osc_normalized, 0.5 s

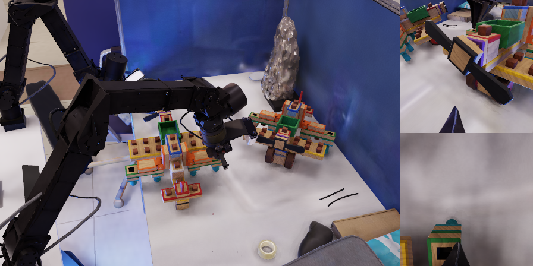R 498 -181 83, 29 14 -95, -17 -97 -20, 0. L 395 73 89, 50 -84 -22, -87 -48 -13, 0. Camera 161 -819 740, 31 71 -63, 92 -40 0

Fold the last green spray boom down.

[-0.002, 0.006, -0.024, 0.000, 0.000, 0.000, 1.00, 0.000, 0.000, 0.000, 0.000, 0.000, 0.000, 1.00]
